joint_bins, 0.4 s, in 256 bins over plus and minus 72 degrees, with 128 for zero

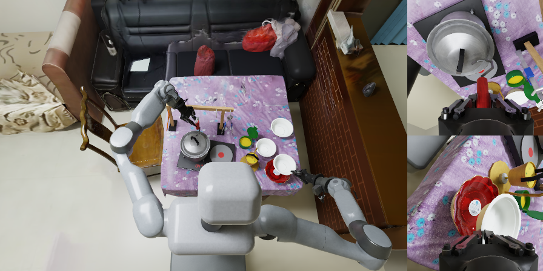R joints 11 -19 -82 93 -37 40 5, 333 -505 127, 53 40 -75, 59 46 66, 7. L joints -35 -63 73 -53 135 12 -86, 561 65 309, -26 -53 -81, 86 -51 6, 22. Camera -101 24 1463, 46 0 -89, 0 -100 0

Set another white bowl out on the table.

129 147 129 109 147 120 120 0 128 128 128 128 128 128 128 0
